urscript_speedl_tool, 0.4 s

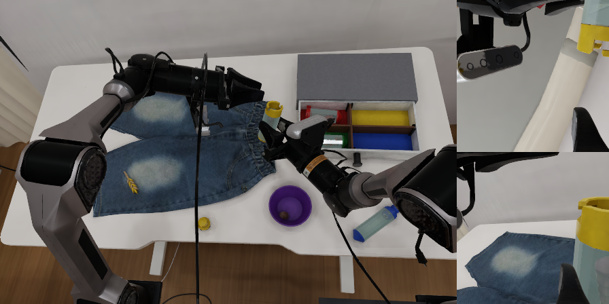R 2 668 373, -59 12 80, 76 41 50, 35. L -26 578 400, 94 35 -1, -14 42 90, 26. Camera 856, -13 90 42, 99 14 0

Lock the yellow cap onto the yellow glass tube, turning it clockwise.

speedl(in_tool([0.000, 0.000, 0.000, 0.00, 0.00, 0.00]), a=5) # right
rq_move(255) # right
speedl(in_tool([0.105, -0.040, -0.033, -0.04, 0.42, 0.14]), a=5) # left
rq_move(187) # left
